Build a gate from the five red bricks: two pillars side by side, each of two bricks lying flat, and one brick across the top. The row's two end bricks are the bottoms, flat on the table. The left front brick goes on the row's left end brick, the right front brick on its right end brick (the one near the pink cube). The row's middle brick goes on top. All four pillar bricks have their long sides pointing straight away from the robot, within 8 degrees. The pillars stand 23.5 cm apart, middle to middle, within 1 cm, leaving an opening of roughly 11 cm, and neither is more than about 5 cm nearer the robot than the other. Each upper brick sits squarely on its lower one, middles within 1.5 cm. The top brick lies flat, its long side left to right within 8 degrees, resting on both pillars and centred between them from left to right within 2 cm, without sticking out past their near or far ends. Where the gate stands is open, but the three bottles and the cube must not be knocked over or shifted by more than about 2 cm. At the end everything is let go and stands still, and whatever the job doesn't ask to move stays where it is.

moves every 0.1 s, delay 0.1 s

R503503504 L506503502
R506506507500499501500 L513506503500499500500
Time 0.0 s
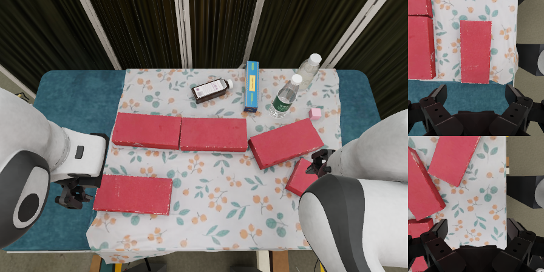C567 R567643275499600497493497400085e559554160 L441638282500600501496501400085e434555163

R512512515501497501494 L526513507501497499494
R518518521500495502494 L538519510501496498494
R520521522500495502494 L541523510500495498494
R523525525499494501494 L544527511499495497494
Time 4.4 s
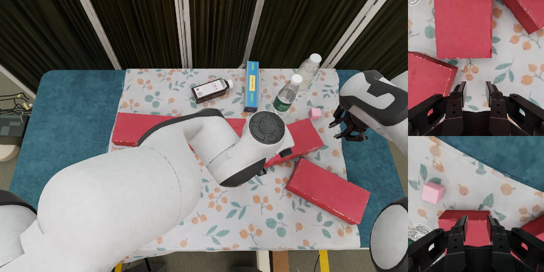C567 R615687333485599505533509406029e574564242 L542687308510599512533508406029e460562239

R503511509500498504500 L512513508
R503510508500498503500 L510512507
R501509506500498503500 L508511506
R499508505500498503500 L505509505
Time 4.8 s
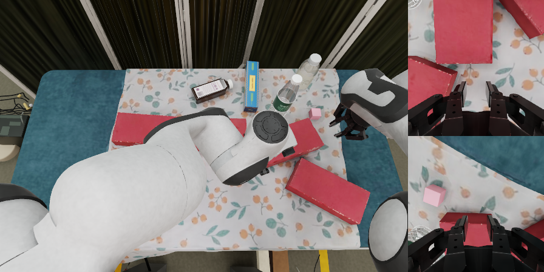C567 R617688335485599505533509406029e575565243 L545688309511599512533507406029e461563240

R499507504500498503500 L504508504
R499506503500498503500 L503508504
R499506503500499503500 L503507504
R499506503500499503500 L503508504
R499506503500499503500 L503508504
R499506503500499503500 L503508504
R499506503500499503500 L503508504
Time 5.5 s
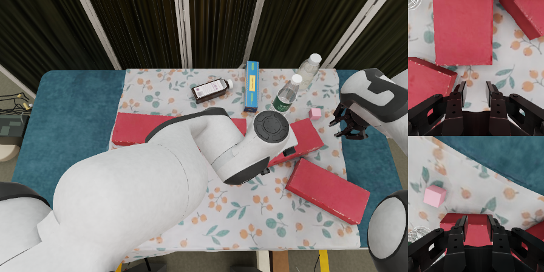C567 R617688335485599505533510406029e575566244 L545688309511599512533507406029e462564240

R499506503500499503500 L503508504
R500505502 L503507503
R500503502 L502505502
L501503502
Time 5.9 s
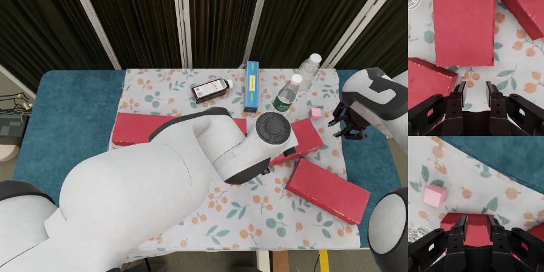C567 R616690336482598504534510406029e576567245 L546690310510599512534508406029e463565241

hold
hold
hold
hold
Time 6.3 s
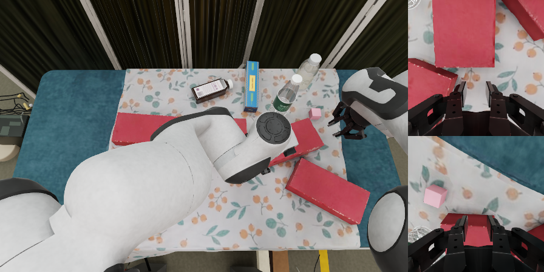C567 R616690336482598504534510407029e576567245 L546690310510599512534508406029e463565242

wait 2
R500503499 L500502500
R499507499 L500506500
R498516498 L500515500
R497524498 L500524500
R497532497 L502532500
R497537497 L502537500
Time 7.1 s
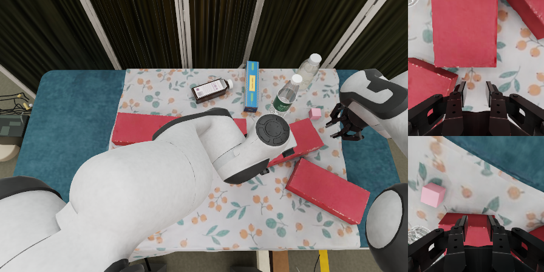C567 R615693336480598504534510407029e577569247 L545693311509599513534509406029e464567243

R496534496 L505534501
R495529495 L507529502
R492517494 L512519505
R488507493 L516511507
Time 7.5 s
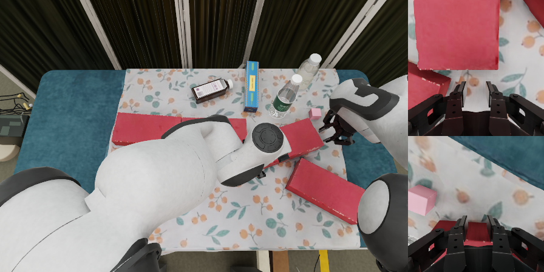C567 R614703336480598503534510407029e578572250 L546704310509599512534509406029e467571247

R484499491 L520502508
R480496489 L522497509
R480491488 L520490508
R480487488 L517484508
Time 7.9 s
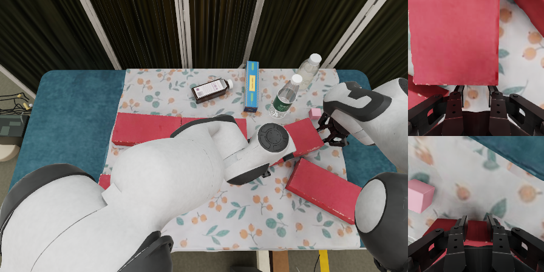C567 R611705336480598504535510407029e577573251 L550705312509599513534509406029e470574249

R481474490 L519469511
R482463493 L521455514
R485448497 L523438516501500497500
R487436498497501500500 L525424517500501496500
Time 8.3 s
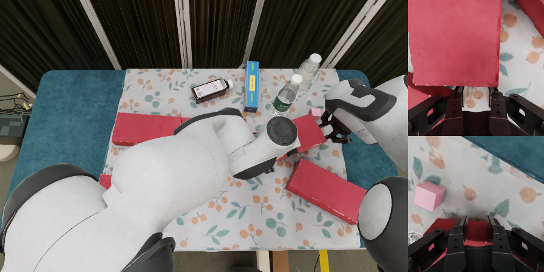C567 R612700338482598508534514407029e577570249 L551701315506599513534510407029e470574248

R484450494495500500500 L523435512500501495500
R481469489494500500500 L520451506499501494500
R478490484494500500500 L516471501499501494500
R477504481493500500500 L515484499498502493500
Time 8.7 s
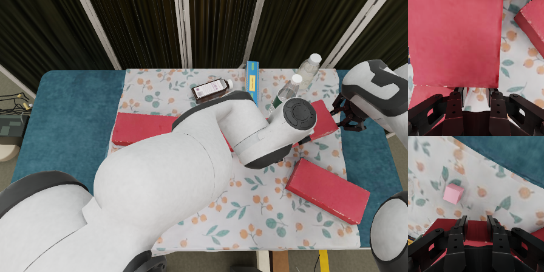C567 R614684342482598511533516407029e576566244 L554687319504599515535513407029e469571245

R478508480493500500500 L515488498497502493500
R478508480493500500500 L516488498498502493500
R478507480493500500500 L516488498498502493500
R478507480493500500500 L516488498498502493500
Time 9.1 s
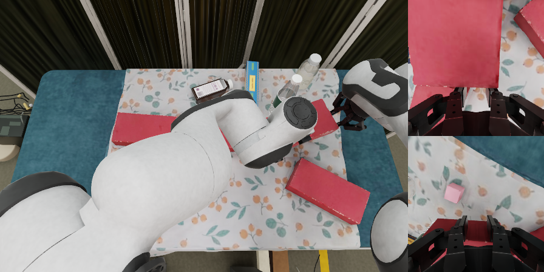C567 R614684342482598511533516407029e576566243 L553686319504599515535513407029e469570244

R476505480493497500500 L516486493498499493500
R474504479493495500500 L515485488498497493500
R468500477493488500500 L514480475498490493500
R462496476493482500500 L514476464499484493500
R456494474494476500500 L514472453500479493500
R451493472494473500500 L513469448501476494500
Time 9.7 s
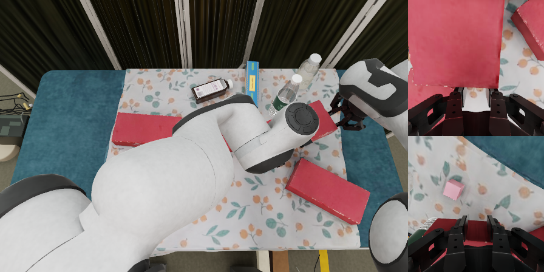C567 R612683342483598508542515410029e575565243 L554687313503599514543511410029e469569242

R455494472494478501500 L511470460501481494500
R453497468494478501500 L510473461501480494500
R451500465494477500500 L509478461501479494500
R457501466494481500500 L509482470501484494500
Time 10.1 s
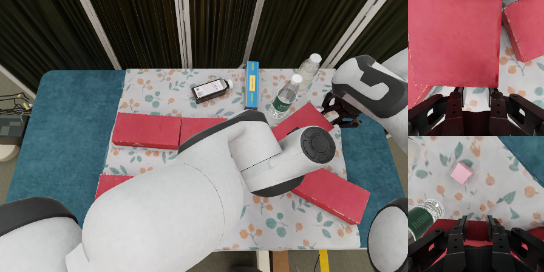C567 R605682341482598504560514422029e574564242 L555684300500599515562512422029e469564235

R455501462494479500500 L509484467501482495500
R453501460494477500500 L509484466501479495500
R449500457495474500500 L511484461501476495500
R446500453495472499500 L511484459501474496500
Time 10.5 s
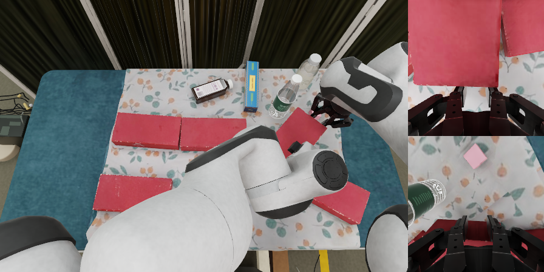C567 R597682339482598500575514436029e572563241 L557684289498599516577511437029e470561229

R445500450495471499500 L510483460501474496500
R446499448495471498500 L509483463501474496500
R447499446495471498500 L509484467501473497500
R448500444496472498500 L508485470501473497500
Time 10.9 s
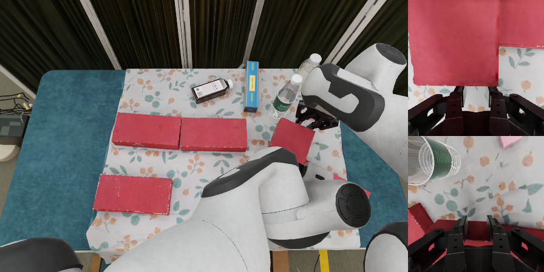C567 R585682335483598495591513460029e569560238 L560683274495599515591511460029e471560224

R451501443496472498500 L507487473501473497500
R454503441496473497500 L507489475500474497500
R462514444497476497500 L506500482500478498500
R470523448497481497500 L504509489499482498500
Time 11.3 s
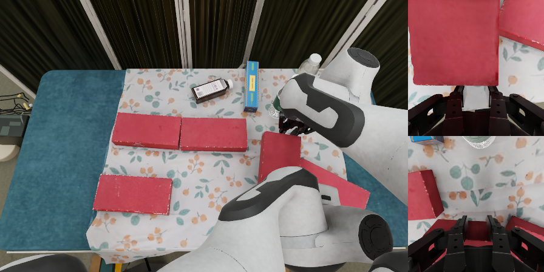C567 R571682327485598490598514486029e566557233 L564683262492598516599510487029e473560220

R482524455497487497500 L501510498499487499500
R491527461497492496500 L499518505498492499500
R498527467497495496500 L498520510498496499500
R500527470497496496500 L499521513498497499500
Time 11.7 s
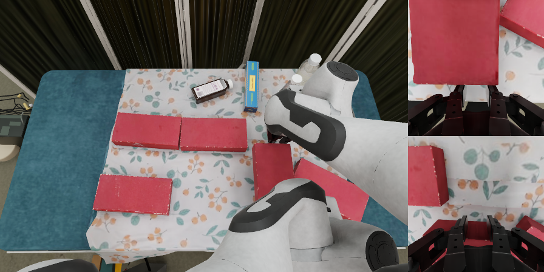C567 R564687322486598490599514498029e564557232 L565687257490598515599510499029e476561220

R501527472496496497500 L498519515
R500526472495497497500 L498516515
R501523473495497497500 L498512516
R501521473496497497500 L498509516
